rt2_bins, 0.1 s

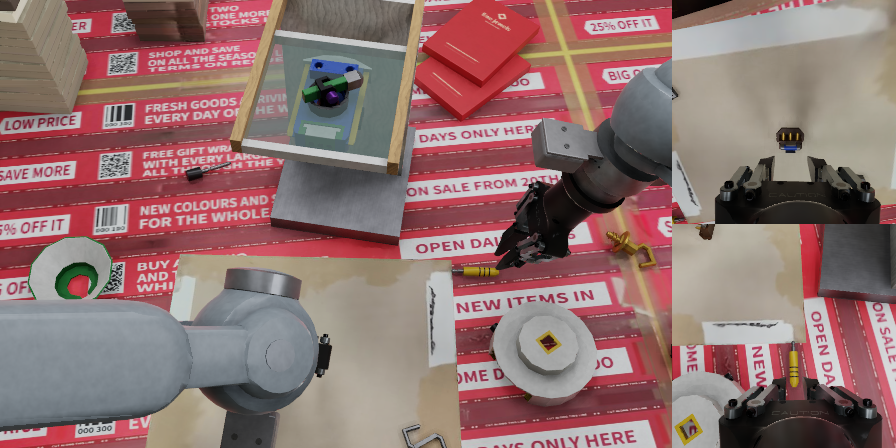R 527 -224 45, 6 33 -94, 99 -16 0, 19. L 435 36 51, 36 -10 -93, 28 96 0, 37. Camera 126 24 840, 51 -6 -86, -11 -99 0

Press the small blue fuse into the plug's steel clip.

0 128 128 128 128 128 128 209 128 128 128 128 128 128 166
